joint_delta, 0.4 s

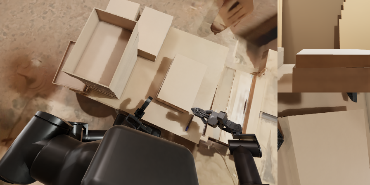R joints -7 -53 34 -64 -21 -26 58, 346 -288 83, 19 76 -62, 97 -24 0, 0. L joints 7 17 -66 -81 -60 45 45, 316 2 112, 97 -24 0, -1 0 -100, 103. Camera 157 29 951, 18 7 -98, 39 -92 0

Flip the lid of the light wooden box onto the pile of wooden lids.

R496504495515483482524500 L488505480497520513507500
